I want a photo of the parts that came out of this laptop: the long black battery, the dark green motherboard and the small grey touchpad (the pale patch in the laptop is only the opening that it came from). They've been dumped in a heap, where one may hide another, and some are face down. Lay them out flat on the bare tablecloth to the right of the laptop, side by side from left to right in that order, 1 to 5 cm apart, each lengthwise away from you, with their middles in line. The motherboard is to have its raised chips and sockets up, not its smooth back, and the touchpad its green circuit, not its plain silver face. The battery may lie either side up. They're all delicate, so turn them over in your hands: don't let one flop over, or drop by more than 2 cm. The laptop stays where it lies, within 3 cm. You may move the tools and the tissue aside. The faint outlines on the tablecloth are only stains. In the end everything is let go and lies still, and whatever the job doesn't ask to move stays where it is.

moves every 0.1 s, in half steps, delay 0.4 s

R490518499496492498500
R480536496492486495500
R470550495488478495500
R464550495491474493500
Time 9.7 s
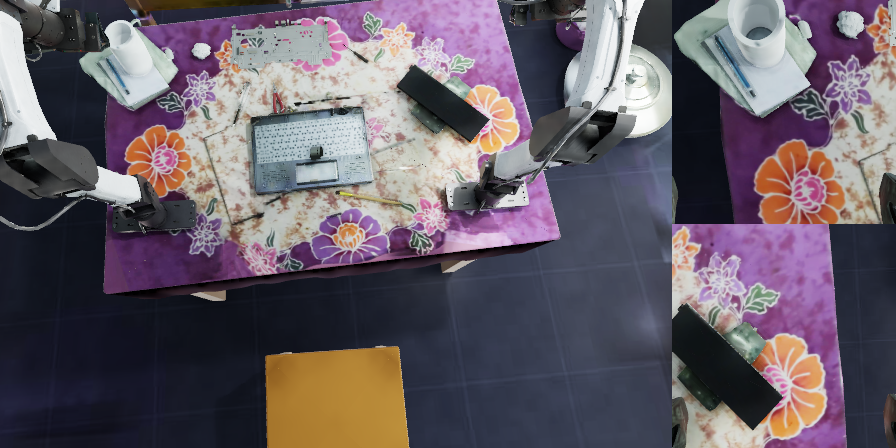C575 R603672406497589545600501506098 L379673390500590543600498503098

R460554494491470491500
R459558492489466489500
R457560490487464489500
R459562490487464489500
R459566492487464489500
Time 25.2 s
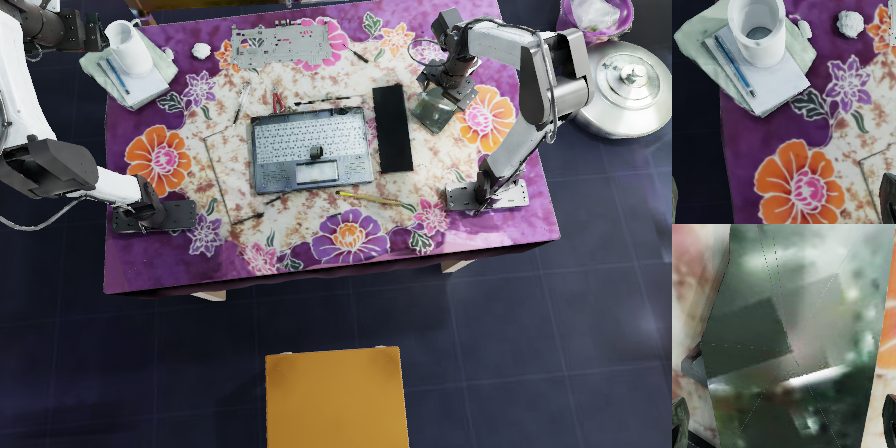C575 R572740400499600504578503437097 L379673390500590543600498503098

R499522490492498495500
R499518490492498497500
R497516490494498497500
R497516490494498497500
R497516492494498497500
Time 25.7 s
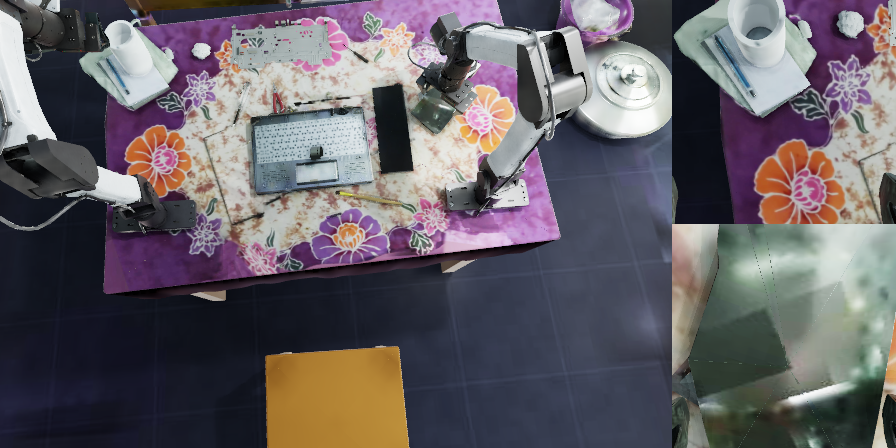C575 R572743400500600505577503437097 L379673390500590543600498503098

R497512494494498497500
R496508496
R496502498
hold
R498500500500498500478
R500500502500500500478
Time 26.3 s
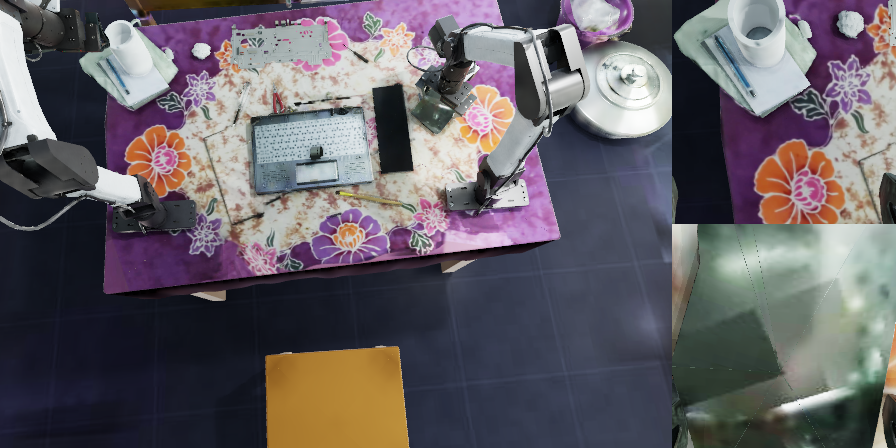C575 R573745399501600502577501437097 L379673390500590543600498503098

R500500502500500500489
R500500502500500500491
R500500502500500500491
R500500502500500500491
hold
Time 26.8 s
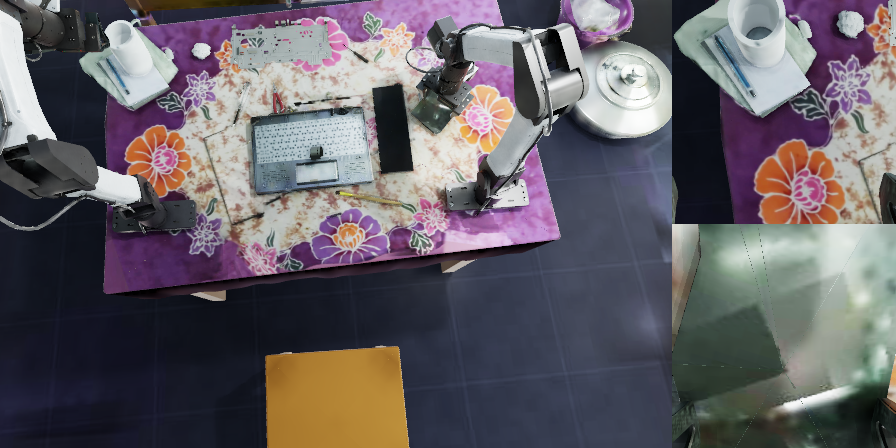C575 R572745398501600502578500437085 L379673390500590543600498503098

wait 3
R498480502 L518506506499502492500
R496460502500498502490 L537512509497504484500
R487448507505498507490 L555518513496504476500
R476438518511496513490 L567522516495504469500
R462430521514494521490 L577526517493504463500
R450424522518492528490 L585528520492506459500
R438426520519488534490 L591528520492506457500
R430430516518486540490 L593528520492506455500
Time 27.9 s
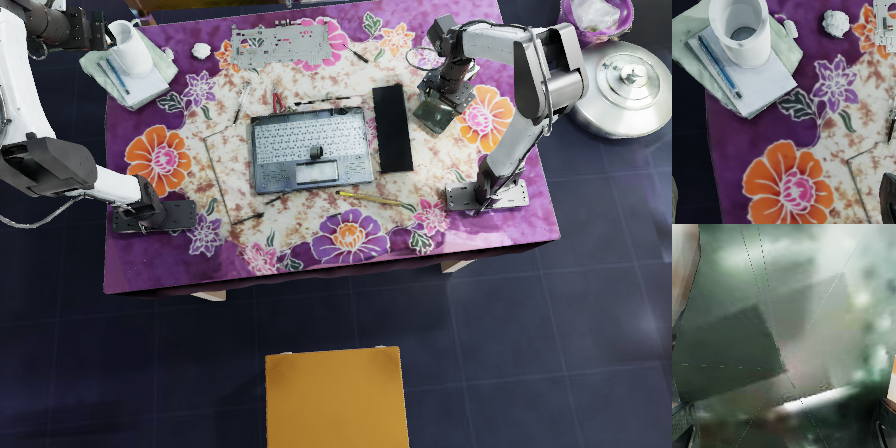C575 R573743397503600498578497437085 L382673391504591542600495502098

R420436515518484544490 L595526519490504455500
R412438516518482548490 L595526517490504455500
R406440516519480552490 L595526517488506455500
R406438514519480552490 L593526514488506455500
R407436510519478554490 L593526512486506455500
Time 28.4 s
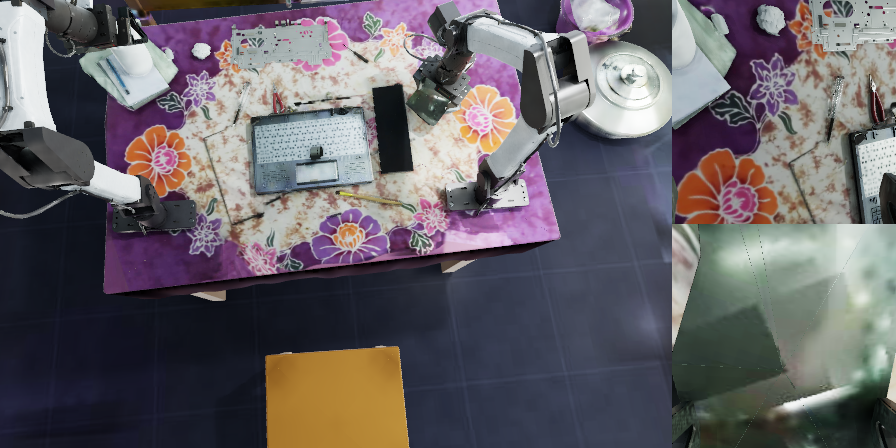C575 R566735399492600503579508440085 L397678395525589538597474497098

R409438502515478552490 L595524511486506453500
R412442498515478552490 L596524509486506453500
R412442492513478551490 L594524506484506454500
R415444488511478551490 L594524504482508454500
R417446484509478551490 L592524504480508454500
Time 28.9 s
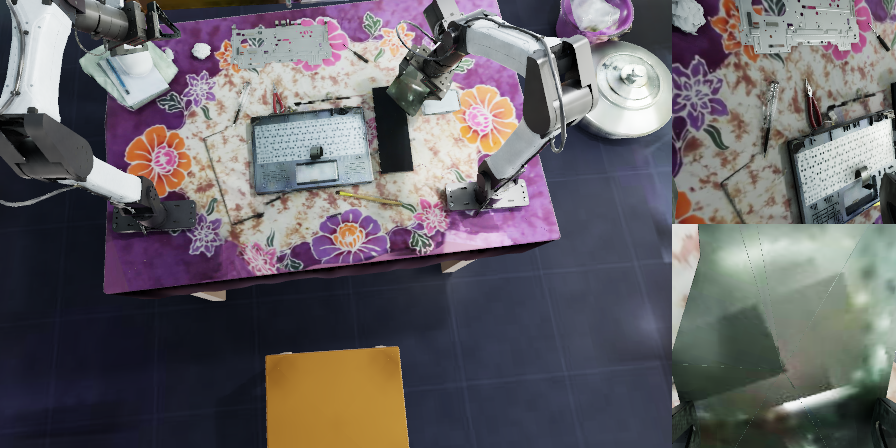C575 R550729404463592512578537450085 L415683400550580533586449493098

R419446483507478551490 L592524502480508454500
R419450481506478549490 L590524500480508454500
R422454479504478549490 L591524498478510456500
R422462479502476546490 L589524498474510455500
R426468475500476544490 L587526496474510457500
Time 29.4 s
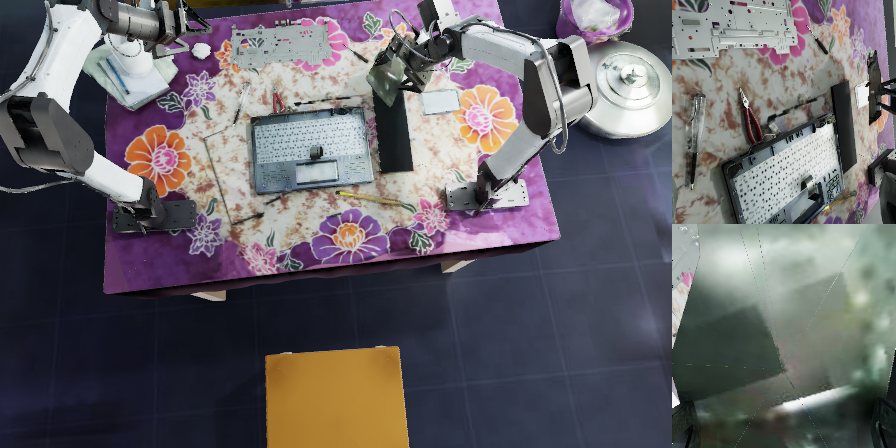C575 R533722408437576516568564465085 L432688406570566528570429490098

R426468475500476544490 L585526494474512457500
R428466475500476542490 L583528491472512459500
R432468476498476542490 L581532491470512459500
R434470476498474540490 L581534491467512461500
R434472474497474538490 L577538489463514463500
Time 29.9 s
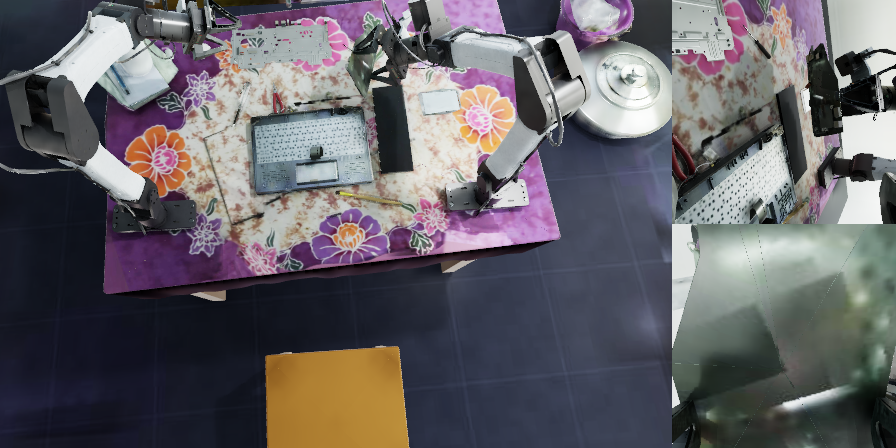C575 R517714410416552516549585480085 L449692411586545523549413488098

R458480472494480526490 L552532483464510477500
R462476474494480524490 L544534484464510481500
R461464484502482526490 L545522492474510480500
R457466486502482526490 L547528492476510480500
R469470487500484518490 L533532487473508488500
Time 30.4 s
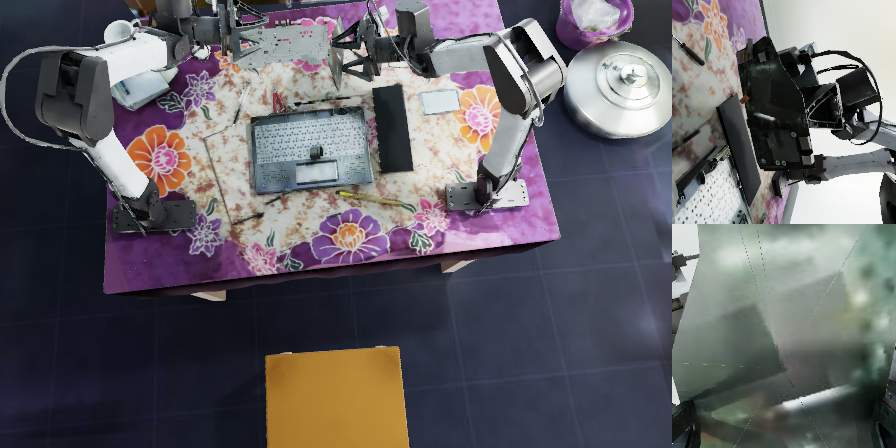C575 R502709411404527509526596491085 L466695415596521516523404487098

R473464490503486516490 L525528488475508490500
R475456492506486519490 L523520490481508490500
R472456493508486519490 L525522490483508490500
R477464492505488516490 L525520490485508493500
R479466492505488514490 L523514492487506493500
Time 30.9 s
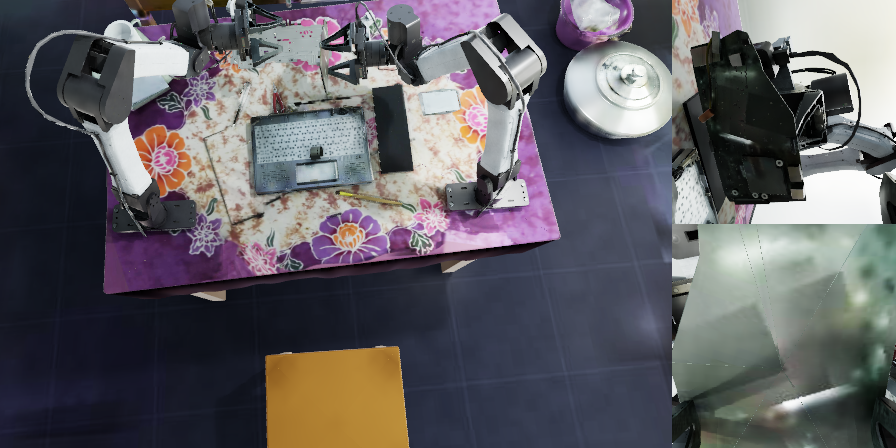C575 R495709410401515503515599491085 L473697416599509511510401494098

R481466492507490513490 L522510496491506493500
R481464492507490513490 L522508498491506493500
R481464492509490513490 L522506500493504493500
R487468493507490511490 L516498501494504495500
R491470491505492509490 L512492501
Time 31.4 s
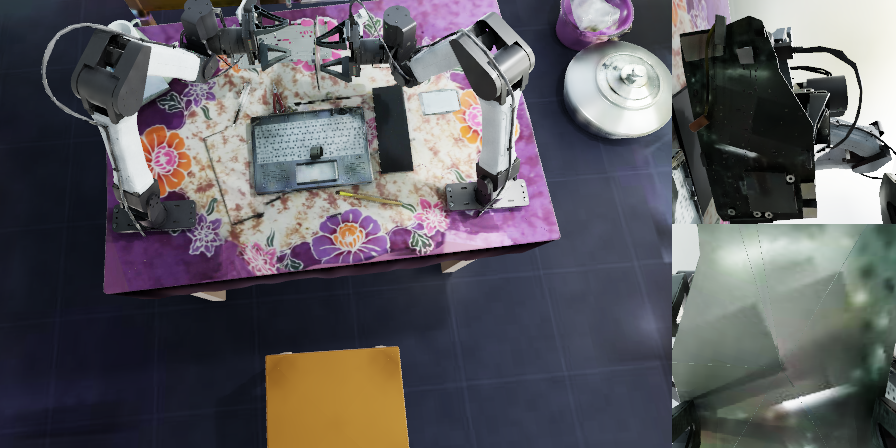C575 R491707410400507500507600493085 L477700416600503509503400499098

R495470491507492507490 L510490503
R495468491507492507490 L508492501
R495470491507492507490 L508494501
R495470491507492507490 L506496501
R497474494507494507490 L504498498
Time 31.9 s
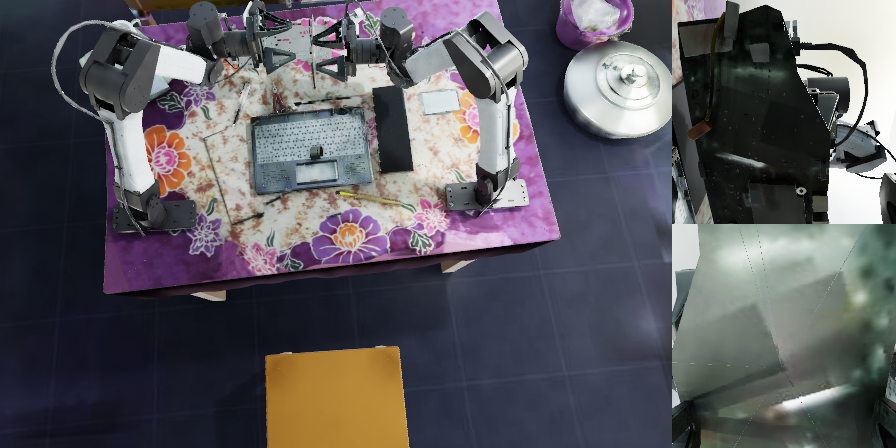C575 R489706410400504499504600493085 L479702416600501507501400503098

R499480494506496505490
R500488496
R500490498
R500490500
R500490500
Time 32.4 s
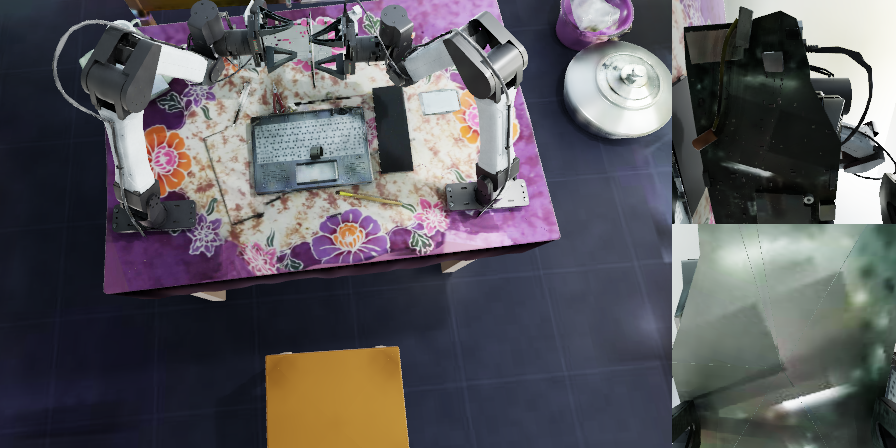C575 R489704410400501496501600496085 L480701416600500507500400503098

R500490500
R500492500
R500492502
R500492502
R500492502
R502494500
R502496500
R502494500
R502496500
R500496500
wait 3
L506500499500488498500
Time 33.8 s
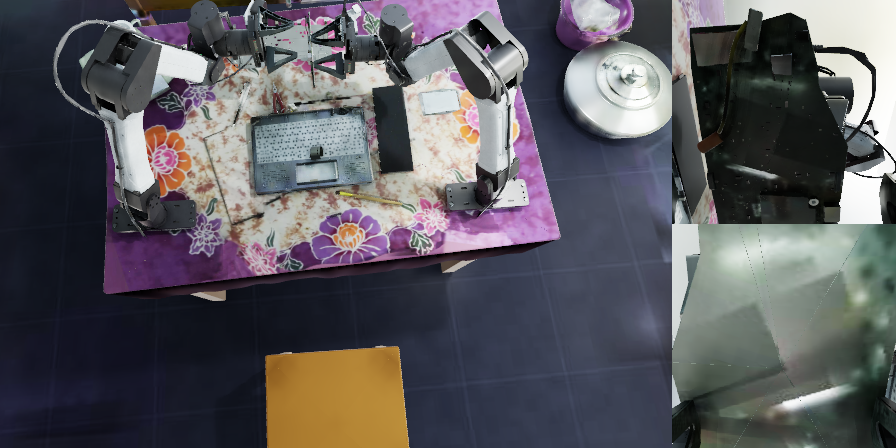C575 R488703409400501495501600497085 L480701416600500506500400503098

L510500495500478498500
L515508493496466500500
L510512497492456501500
L510496503496450498500
L507480509500446496500
L499478514500456498500
L494482520498466498500
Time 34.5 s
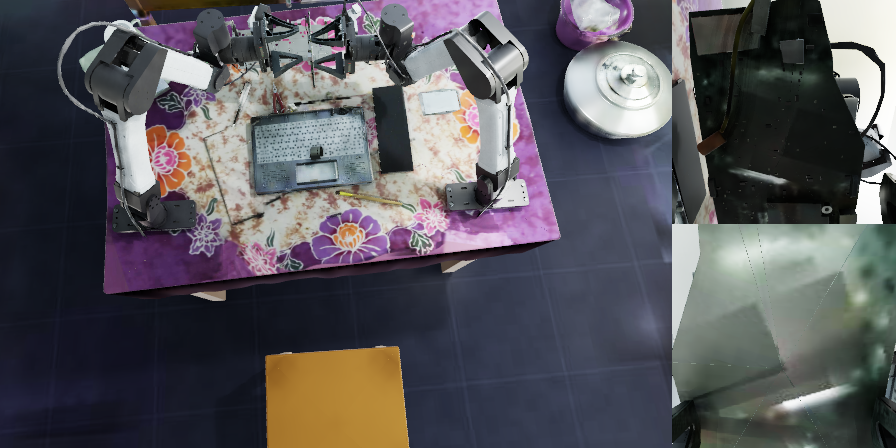C575 R488702409400500495501600497085 L483702414599499510499400501098

L494482520500476498500
L501484514500484498500
L505484509500488498500
L511484509500490498500
R500500496 L515484507500492498500
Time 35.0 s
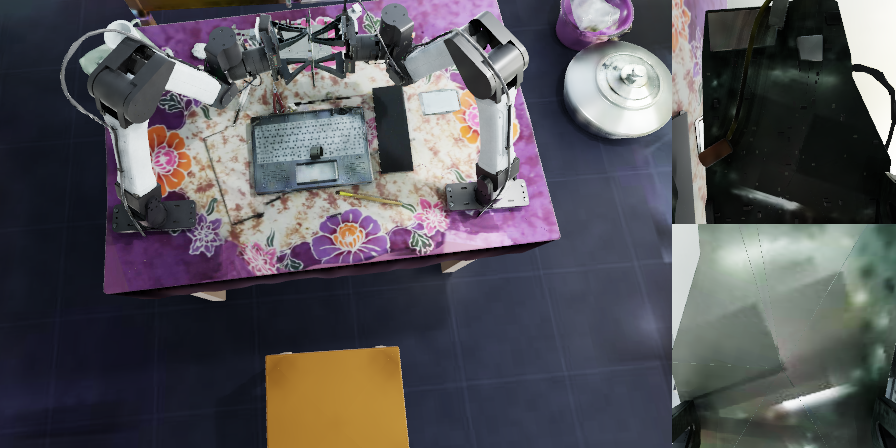C575 R489702410400500495501600497085 L488704414594500533499400502098

R499500494 L515484507500494498500
R497504492 L514488503
R497506492 L512490501
R497508490 L510492499
R497508490 L510492499
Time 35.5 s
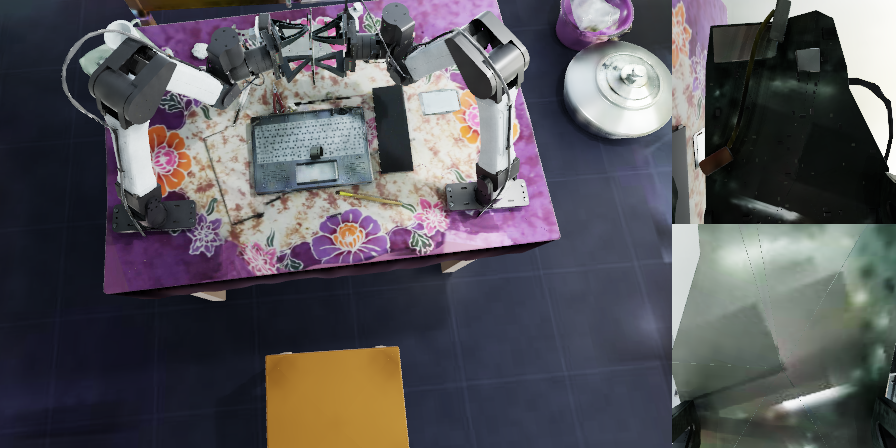C575 R489702411400500497500600497085 L488703416593499538499400502098

R495508490 L510492499
R495508490 L510492499
R495508490 L510492497
R495508488 L508494497
R495508488 L508494497
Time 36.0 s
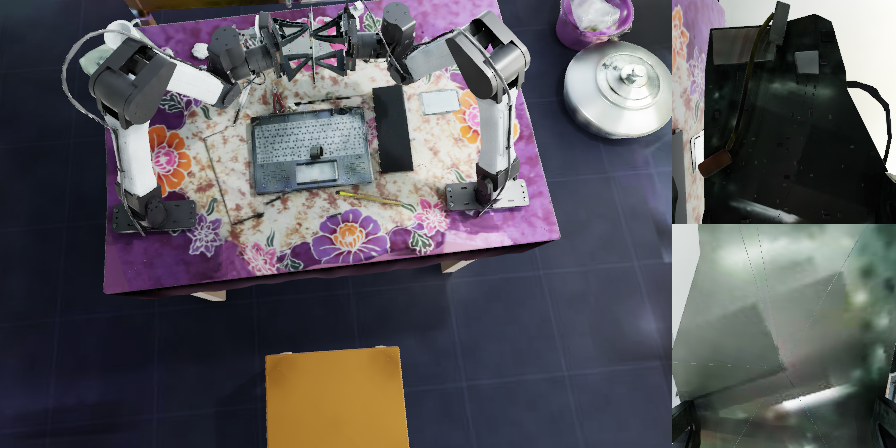C575 R489701411400500498500600498085 L489703416592499539498400502098

R495508488 L503492492
R495508488 L497492490
R495508488 L491492489
R495508488 L485492485
R495508488 L479492484
R495508488 L476492482
R497508492 L475492484
R498508496 L479492488
R500506500 L481490490
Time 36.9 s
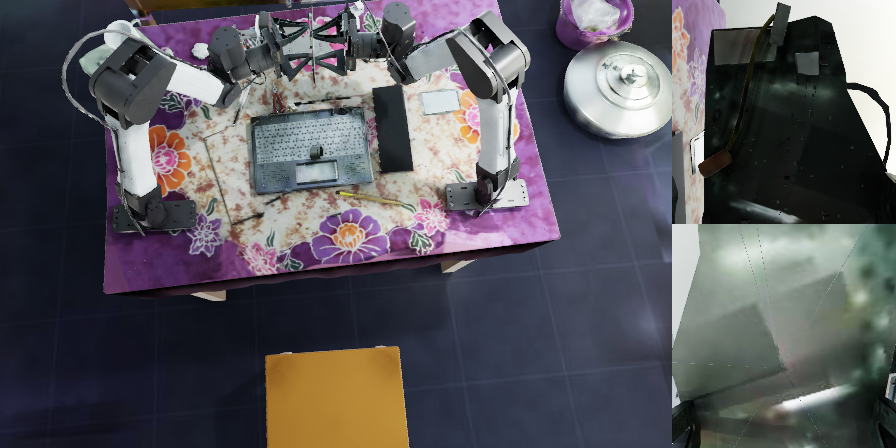C575 R489701411400500497500600498085 L488703416592499540498400502098

R502508502 L481490492
R502506502 L481490492
R500506502 L483490492
R503506506 L489490493
R505506510 L490492497
R505506512 L492496499
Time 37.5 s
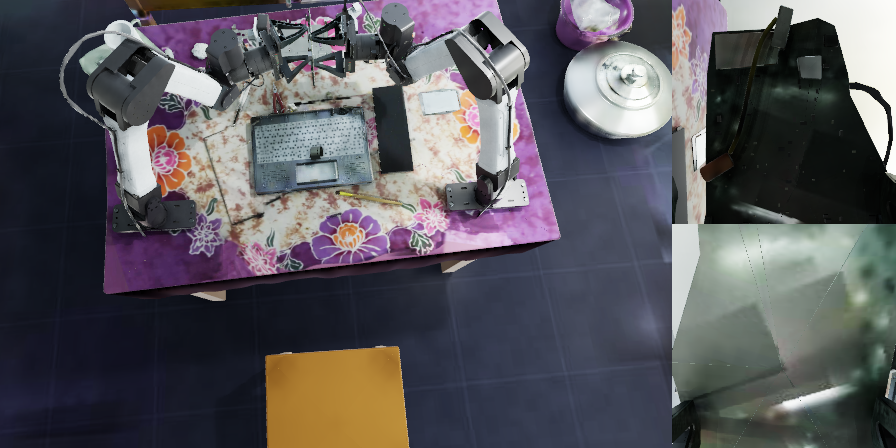C575 R489701409400500495500600498085 L488703415592499539498400502098

R505506512 L494500503
R505506512 L494500503
R505506510 L496500504
R505506510
R503506508
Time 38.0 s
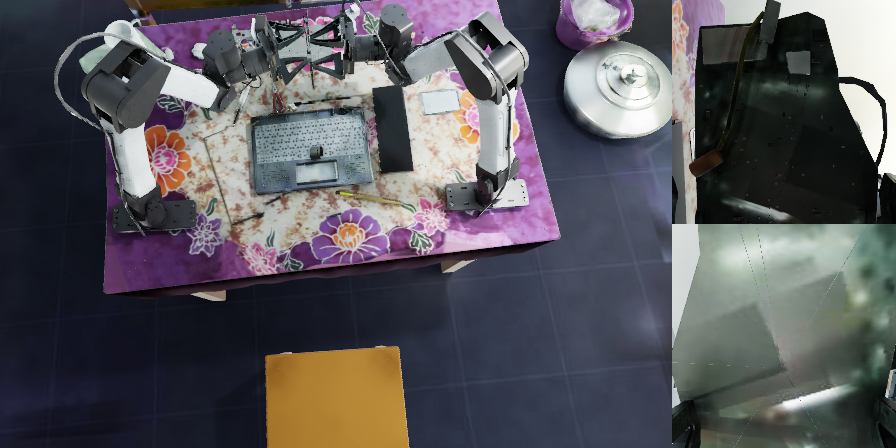C575 R488701408400500493500600498085 L487702413592499538498400502098

R501506506
R502506504
R502504504
R502504504
R502504504
R502504502
R502504502
R502504502
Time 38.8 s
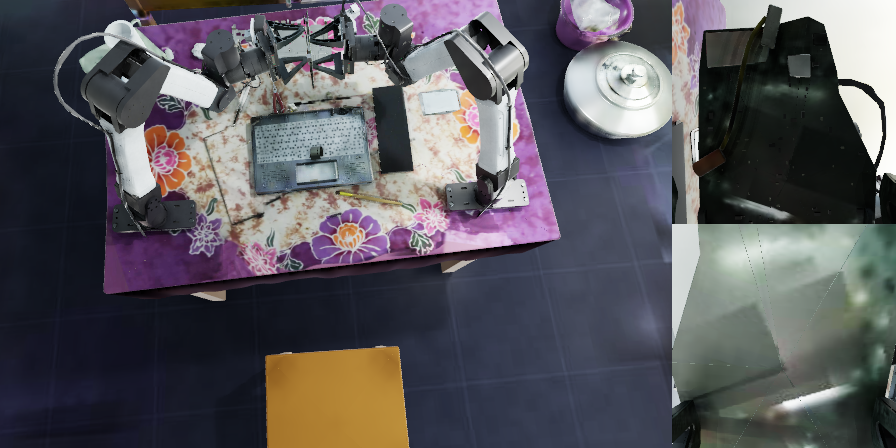C575 R488701408400500493500600498085 L486702413592499539498400502098

R500504500
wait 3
L504496502
L510494505
L513492507
L519492508
L525490510
L527488512
L523494512
L521502508
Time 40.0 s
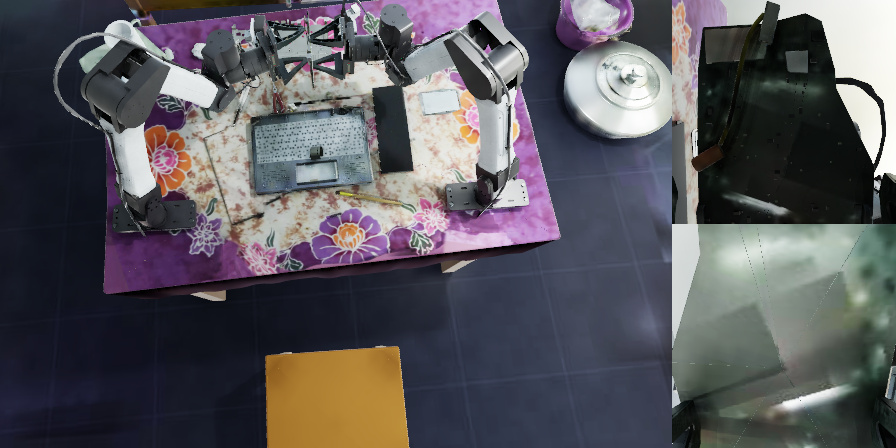C575 R488702408400500494500600497085 L486702414592500539499400503098

L520506506
L520506504
L520506504
L516510503
L510510501
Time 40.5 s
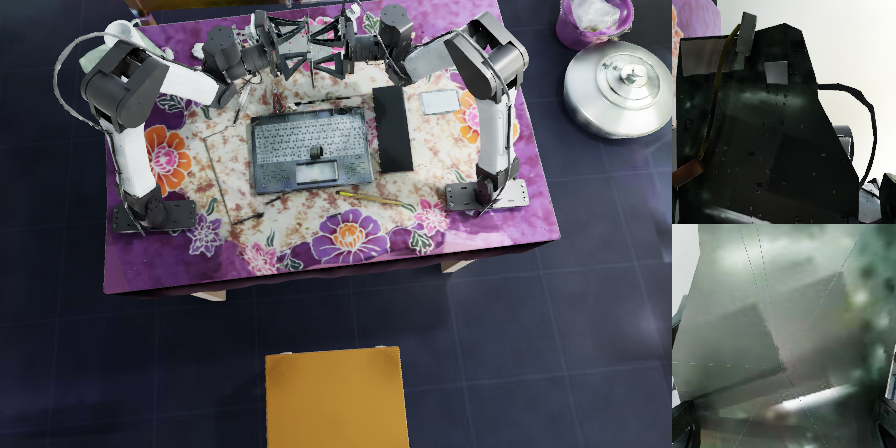C575 R488702408400500494500600497085 L487700415592498540498400501098

L504508500
L502506500
L502504500
hold
hold
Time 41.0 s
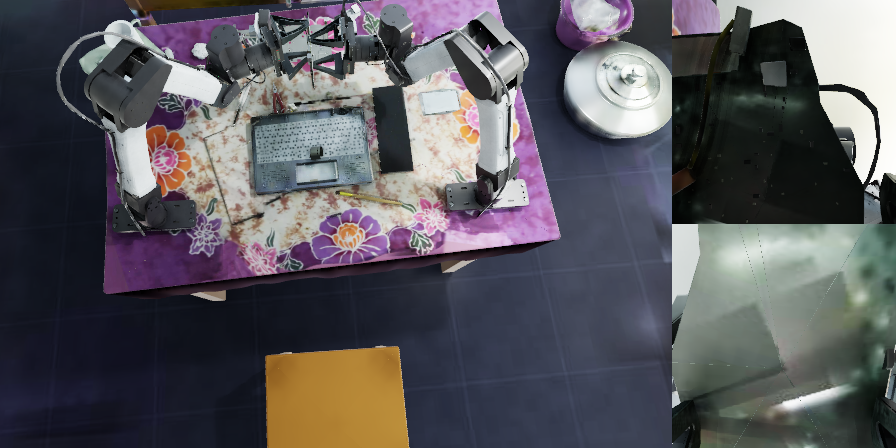C575 R488702408400500494500600497085 L489700415592499539498400502098

hold
hold
L500500500500500500476
L500500500500500500476
L500498500500500500489
L498496500500500500491
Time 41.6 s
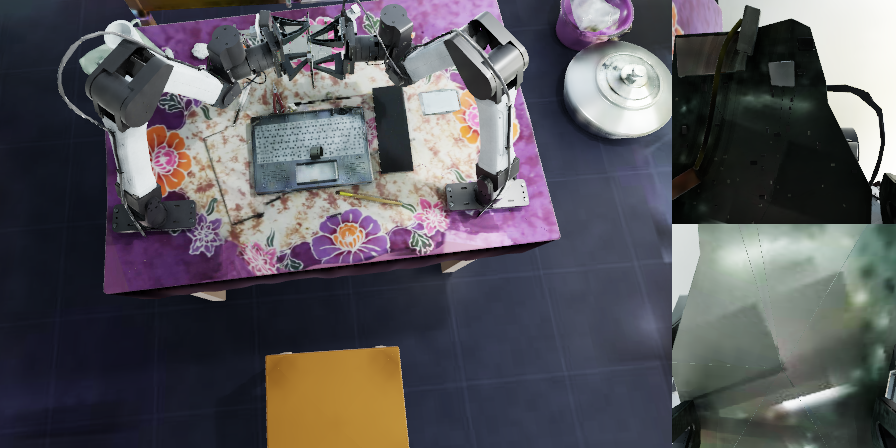C575 R488702408400500494500600497085 L489700415592499539498400502098

L500496500502500500491
L500496500502500500491
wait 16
R500500500500500500514
R500500500500500500514
R502498500500500500510 L498496500
L498494500
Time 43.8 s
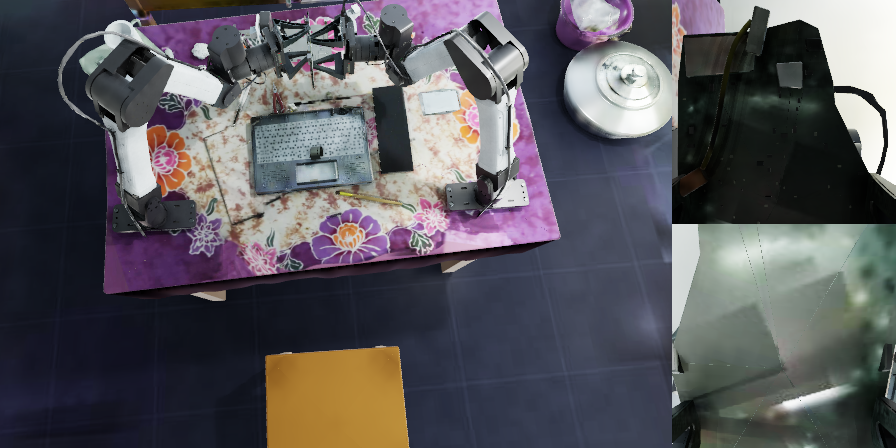C575 R488702408400500494500600497085 L489701416592500539498400503084

L498494500
L500494500
R516498499 L490496495
R534498501500502498500 L483496492500502498490
R550500503496504496500 L479502490502506504490
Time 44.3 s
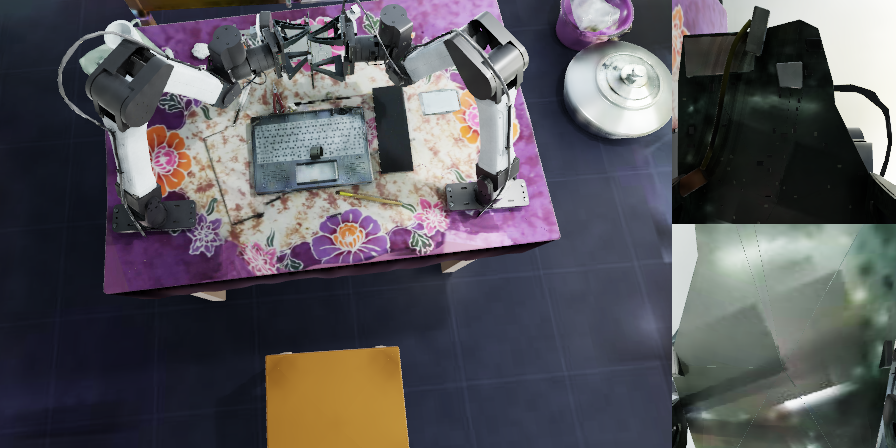C575 R488702408400501494501600497097 L489702416592501539500400502084

R558494501497506494500 L477508486505508509490
R562490500495510490500 L475512486511514515490
R561480491495510490500 L475522486514518519490
R561478491495514486500 L485526485520524526490
R561486495492520481500 L493524487526530528490
R558490499492524479500 L501510490536534527490
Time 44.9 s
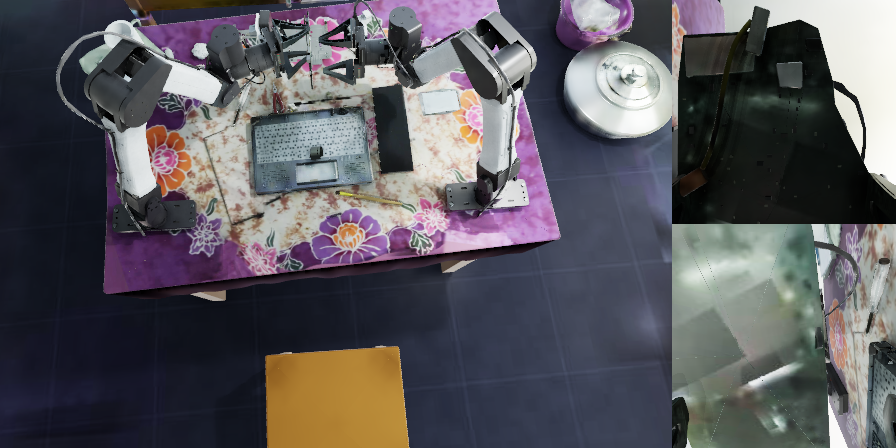C575 R495707410400507499507599490098 L489701415593501537501400500084

R558492503492526477500 L504498496542538524490
R560496505492528475500 L506502497542538526490
R560498507492528475500 L506510497542538526490
R559498509492530475500 L504514496544540526490
R559502509490530473500 L504520500542540526490
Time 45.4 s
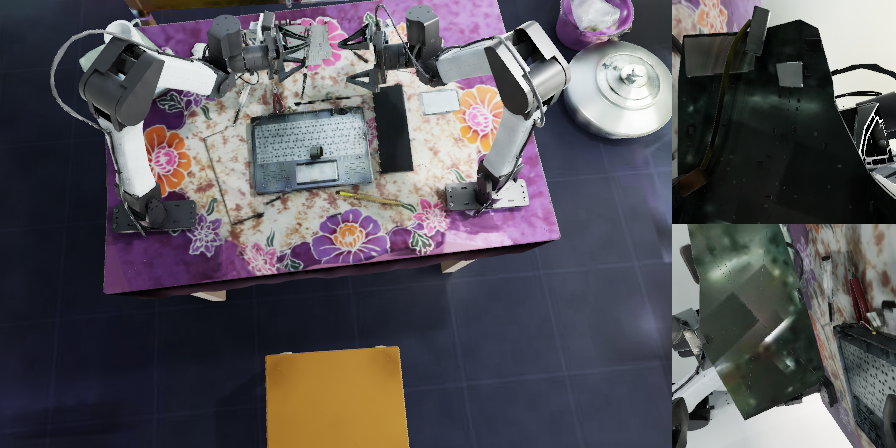C575 R508710407403524507522594474098 L488709413595517524520402492084

R562504508490530473500 L504528502542540526490
R561502510490530473500 L506538505540540524490
R561500512490530473500 L506542505540540526490
R559498513491530471500 L506542505538540526490
R557492517490530473500 L510538505540540524490
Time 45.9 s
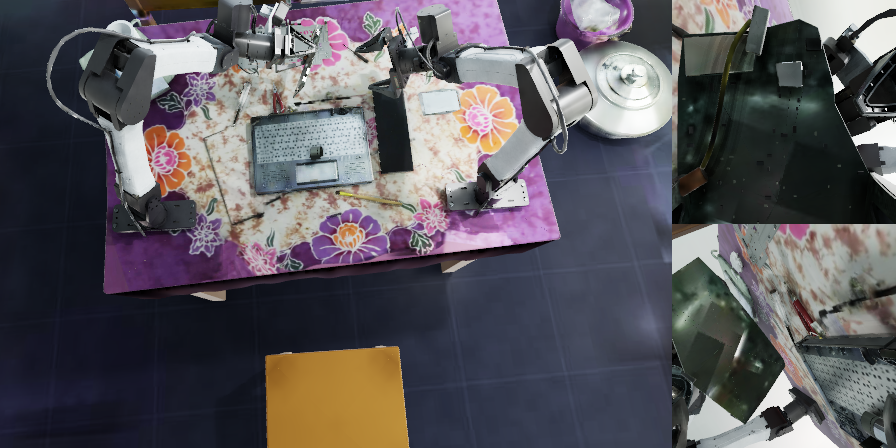C575 R519714406412545517534584457098 L490710412594533509534411471084

R554484525492530475500 L511540507540538524490
R556482527492532475500 L512546505538538528490
R556484525492532473500 L514550503536538529490
R556486523492532473500 L514552503536538529490
R556486525492532473500 L512552505536538529490
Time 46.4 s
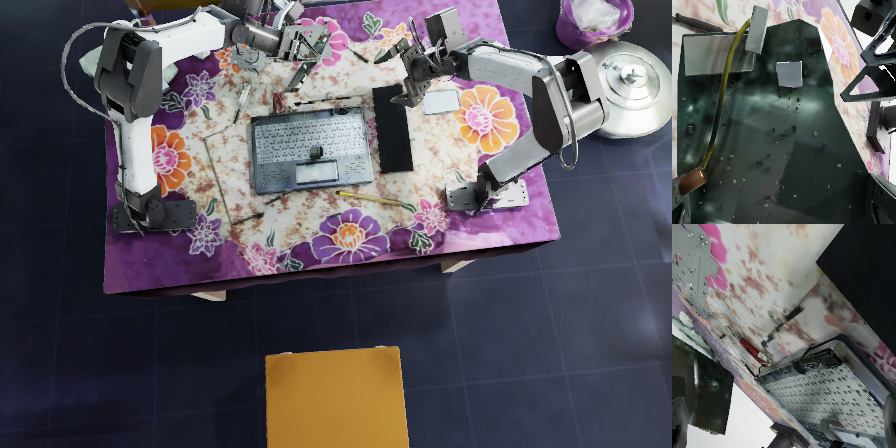C575 R534722402431570520544562436098 L490715413585553495542428444084

R558488523490534473500 L510554505533536531490
R558492523490534473500 L510554505531536531490
R560498522489534471500 L508556505531536533490
R560504522485534469500 L505558507529536533490
R560508520485534469500 L505558507529534535490
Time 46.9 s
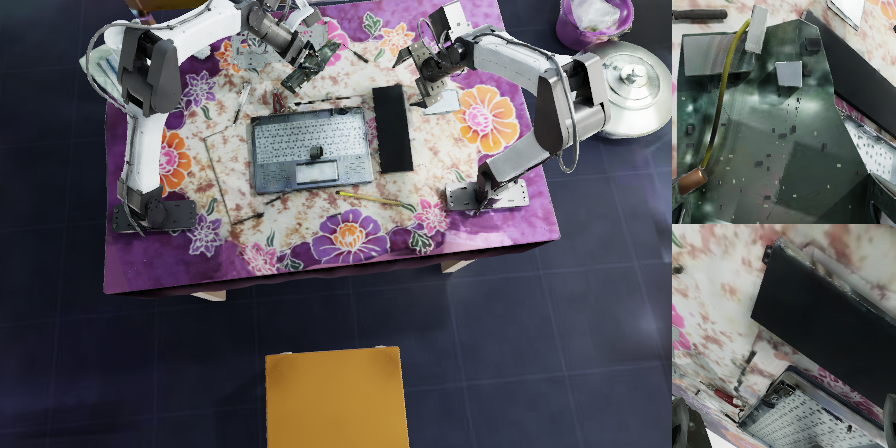C575 R545725401450584519545544422098 L492720413572569490540448425084

R560510520485534469500 L503560506527534535490
R563510518485534469500 L504560504527534535490
R563510518485534467500 L502562504525532534490
R559514517489532469500 L500566504523530534490
R551516519490530473500 L498568504519526530490
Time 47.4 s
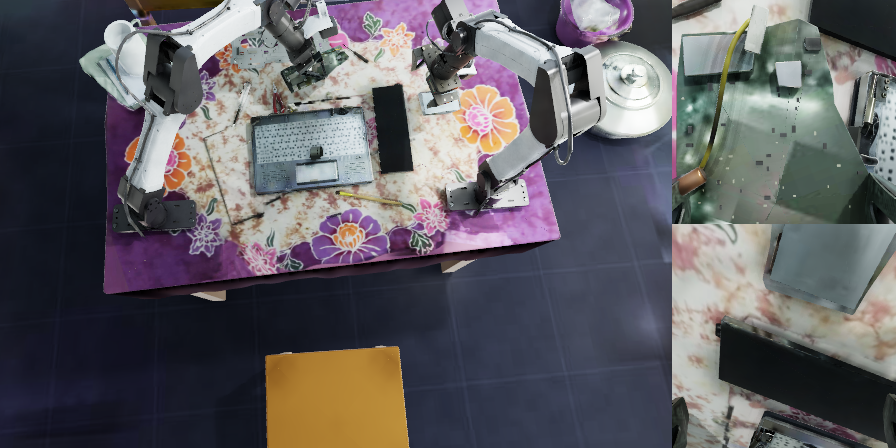C575 R558727400474596511536521409098 L494726414552585492528474408084

R539510516494524479500 L494562503514518523490
R522512518499516486500 L490562501504510518490
R513512517503512492500 L490558499499506512490
R509514515505508494500 L490560497497504510490
R507514513504508496500 L493560493495502508490
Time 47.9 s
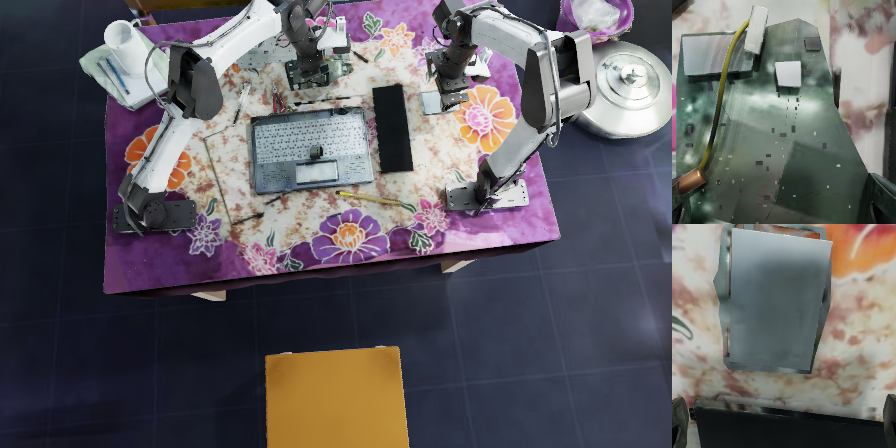C575 R569732400495600501523502403098 L496732415536593500513495401084

R510518505500508496500 L487566485491502509490
R512524499496508496500 L486562483489502509490
R512526499496506496500 L487558483491502509490
R510522499498506496500 L489554485491502509490
R508516499498506496500 L487550483491502509490
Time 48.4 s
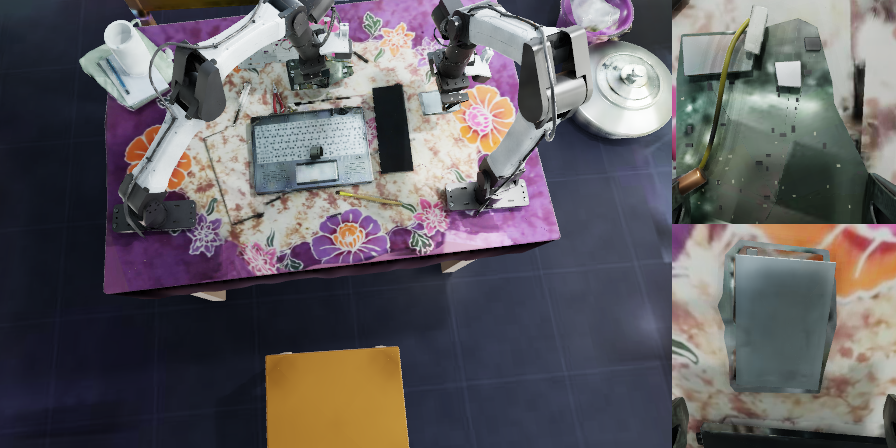C575 R571734402498600502520502402098 L496736417533594504510501400084

R508510499498506496500 L487546483491502509490
R508508499498506496500 L487546483489502509490
R508508501500506496500 L487546483489502507490
R508508501498506496500 L489546483489500507490
R506506499 L488546481489500507490
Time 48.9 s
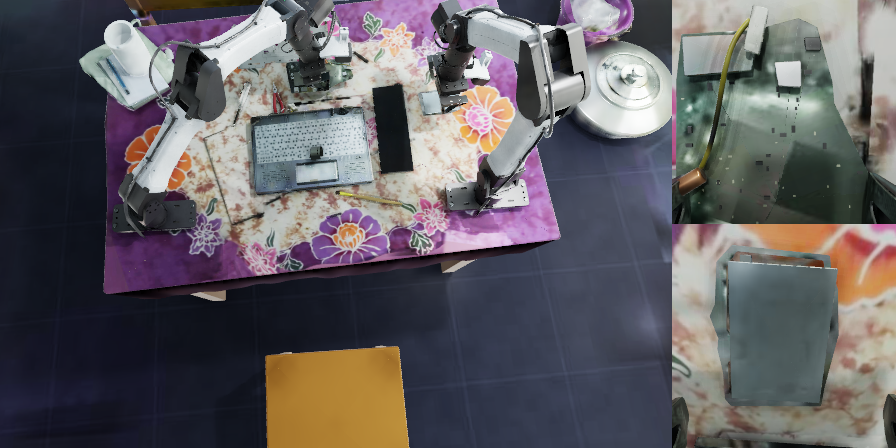C575 R571737401499600501519501402098 L496739417532594504509501400084

R504504498 L491538485491500507490
L495528490493502505490
L499516494
L500502496
L502492498
